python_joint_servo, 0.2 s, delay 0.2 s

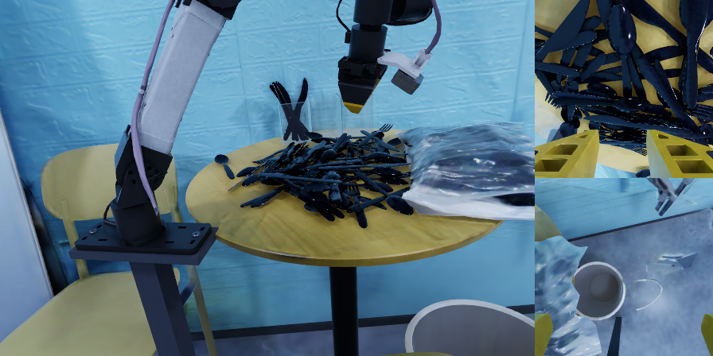R joints -13 76 99 -83 -6 -12, 276 -374 313, 50 0 -87, 1 -100 1, 94. L joints -53 125 116 -83 -14 50, 284 22 125, 19 16 -97, -96 24 -14, 30. Camera -416 -4 283, 88 27 -38, 25 -96 -12
right.servo_j([-0.234, 1.334, 1.723, -1.453, -0.110, -0.211])
right.gripper.move(0.094)
left.servo_j([-0.927, 2.173, 2.032, -1.449, -0.241, 0.872])
left.gripper.move(0.030)

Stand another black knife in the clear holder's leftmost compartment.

left.servo_j([-0.993, 2.159, 2.001, -1.435, 0.005, 0.595])
